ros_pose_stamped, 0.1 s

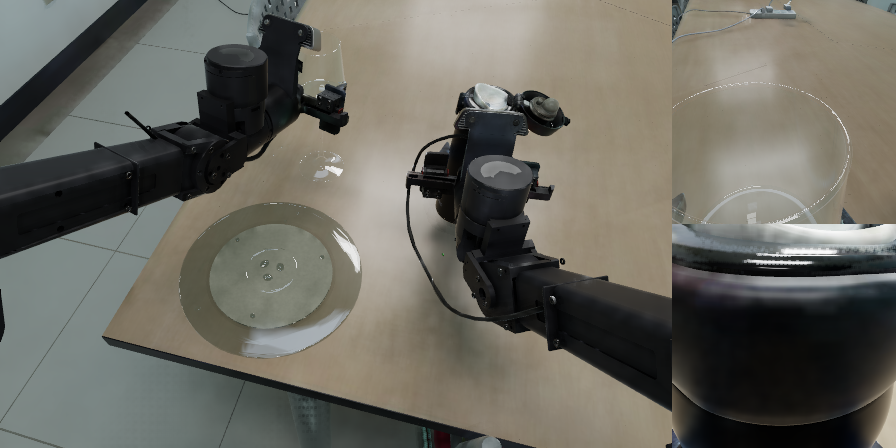R 558 -157 156, 98 0 -19, 0 -100 1, 66. L 612 66 206, 92 -33 -19, -34 -94 -1, 72. Camera 67 -56 593, 61 11 -78, 17 -98 0
right_pose: {position: {x: 0.5583, y: -0.1572, z: 0.1556}, orientation: {x: 0.770, y: 0.003, z: 0.638, w: 0.001}}
right_gripper: {position: 0.0664}
left_pose: {position: {x: 0.6117, y: 0.0663, z: 0.2062}, orientation: {x: 0.760, y: -0.137, z: 0.626, w: 0.106}}
left_gripper: {position: 0.0717}

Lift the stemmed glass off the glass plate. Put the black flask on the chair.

right_pose: {position: {x: 0.5659, y: -0.1647, z: 0.1357}, orientation: {x: 0.776, y: 0.005, z: 0.630, w: 0.001}}
right_gripper: {position: 0.0492}
left_pose: {position: {x: 0.6239, y: 0.0583, z: 0.1918}, orientation: {x: 0.762, y: -0.139, z: 0.624, w: 0.109}}
left_gripper: {position: 0.0540}
